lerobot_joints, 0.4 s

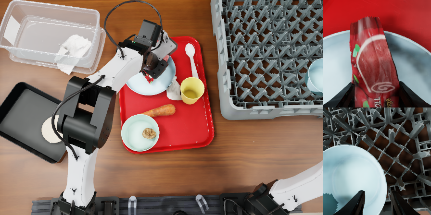R joints -47 113 105 -64 -20 -32, 349 -536 188, 44 3 -90, -19 -97 -12, 28. L joints -23 129 94 -33 8 22, 463 25 33, 28 -29 -92, -73 -68 -1, 43. Camera 43 32 891, 30 -2 -95, -3 -100 1
{"right_j1.pos": -46.8, "right_j2.pos": 113.0, "right_j3.pos": 105.2, "right_j4.pos": -63.8, "right_j5.pos": -20.0, "right_j6.pos": -31.8, "right_grip.pos": 30, "left_j1.pos": -22.7, "left_j2.pos": 129.4, "left_j3.pos": 94.4, "left_j4.pos": -32.6, "left_j5.pos": 8.3, "left_j6.pos": 21.9, "left_grip.pos": 46}

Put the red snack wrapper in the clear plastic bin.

{"right_j1.pos": -44.4, "right_j2.pos": 101.0, "right_j3.pos": 96.2, "right_j4.pos": -62.1, "right_j5.pos": -20.7, "right_j6.pos": -32.7, "right_grip.pos": 31, "left_j1.pos": -22.7, "left_j2.pos": 117.3, "left_j3.pos": 95.0, "left_j4.pos": -33.7, "left_j5.pos": 7.1, "left_j6.pos": 20.9, "left_grip.pos": 0}
